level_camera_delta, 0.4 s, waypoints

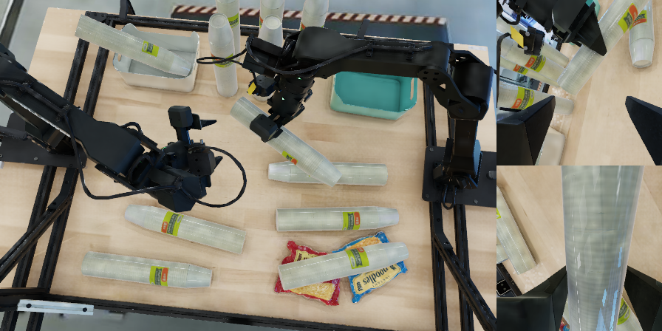R 64 772 327, -23 93 -28, 58 36 73, 49. L -58 715 282, 62 54 56, 13 63 -76, 72. Camera 891, 1 95 31, 100 -1 0

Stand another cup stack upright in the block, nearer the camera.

R425490470475532500459 L528507419539535536502
